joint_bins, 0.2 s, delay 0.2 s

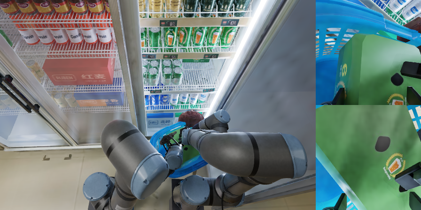R joints -90 -95 -146 -30 118 -177, 320 -216 -87, -2 47 -88, 6 88 47, 88. L joints -137 -111 -145 18 108 -80, 274 -164 -83, 55 -16 -82, 47 -76 46, 88. Camera -135 -36 984, 54 0 -84, 3 -100 2

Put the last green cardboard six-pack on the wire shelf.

128 138 129 120 127 130 255 127 136 128 123 129 128 255
